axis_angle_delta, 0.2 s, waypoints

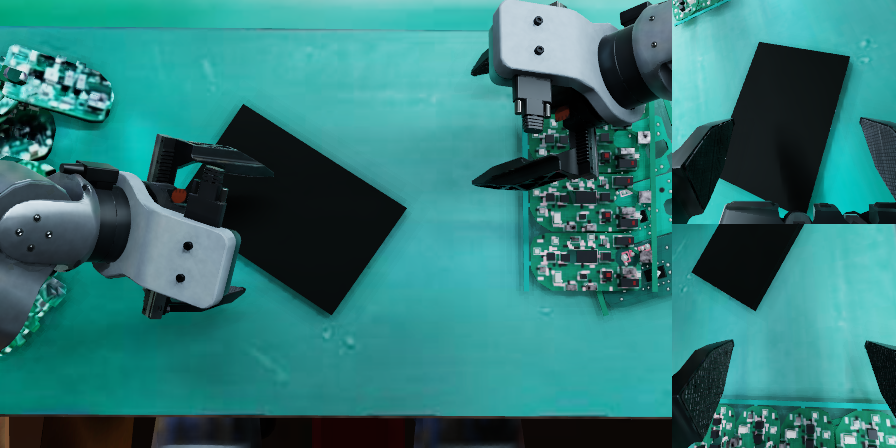R 262 -105 60, -17 66 -73, 96 -5 -27, 82. L 183 64 60, -1 -71 -70, -94 25 -24, 82. Camera 154 9 694, 6 -1 -100, 0 -100 1

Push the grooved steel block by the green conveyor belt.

right position: 0.4 0.3 0.6; rotation: 0.67 -0.74 0.03 1.2
left position: -1.7 -3.2 -1.2; rotation: 0.13 -0.92 -0.38 0.5
